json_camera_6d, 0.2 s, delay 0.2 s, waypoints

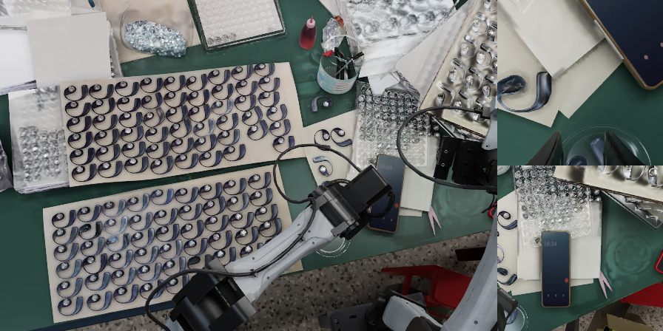R 370 -11 782, 9 -17 98, 98 17 -6, 98. L 204 93 994, 27 6 96, 66 71 -23, 27. Camera 1049, 0 -31 -95
{"right": {"position": [0.370, -0.011, 0.782], "rotation": [0.162, -0.970, -0.182, 0.983, 0.175, -0.058], "gripper": 0.098}, "left": {"position": [0.204, 0.093, 0.994], "rotation": [0.700, -0.697, -0.155, 0.661, 0.715, -0.228], "gripper": 0.027}}

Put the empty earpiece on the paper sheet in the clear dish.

{"right": {"position": [0.370, -0.011, 0.782], "rotation": [0.160, -0.970, -0.181, 0.983, 0.173, -0.058], "gripper": 0.098}, "left": {"position": [0.207, 0.062, 1.031], "rotation": [0.736, -0.656, -0.166, 0.616, 0.751, -0.236], "gripper": 0.021}}
